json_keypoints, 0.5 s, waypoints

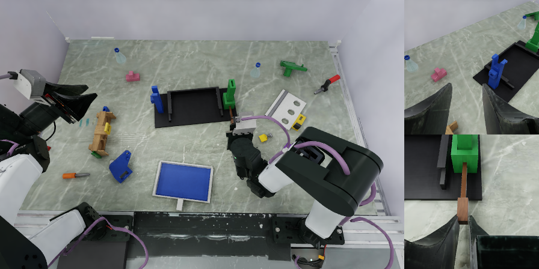R 322 -105 33, 96 10 -25, 11 -99 2, 12. L 331 306 230, 80 -61 -1, -61 -80 1, 36. Camera 1 -1 720, 39 1 -92, 1 -100 0
{"right": {"points": [206.2, -117.3, 64.0, 319.8, -89.2, 33.2, 323.3, -120.5, 33.6]}, "left": {"points": [235.1, 378.6, 230.9, 313.5, 283.5, 230.2, 347.7, 328.4, 229.7]}}

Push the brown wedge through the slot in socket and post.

{"right": {"points": [220.6, -115.7, 62.5, 334.6, -93.0, 31.1, 336.9, -112.9, 31.5]}, "left": {"points": [235.2, 378.6, 230.9, 313.6, 283.6, 230.1, 347.6, 328.2, 229.5]}}
